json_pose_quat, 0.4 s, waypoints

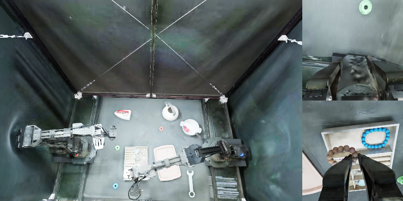R -155 73 77, 1 1 -100, 6 100 1, 8. L 35 318 131, 0 0 -100, -98 -22 0, 40. Camera -221 12 1251, 44 -1 -90, 2 -100 2
{"right": {"position": [-0.155, 0.073, 0.077], "rotation": [0.004, 0.030, 1.000, 0.006], "gripper": 0.008}, "left": {"position": [0.035, 0.318, 0.131], "rotation": [0.002, -0.782, 0.624, 0.000], "gripper": 0.040}}

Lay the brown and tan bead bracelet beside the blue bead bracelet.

{"right": {"position": [-0.155, 0.071, 0.028], "rotation": [0.005, 0.031, 1.000, -0.001], "gripper": 0.000}}
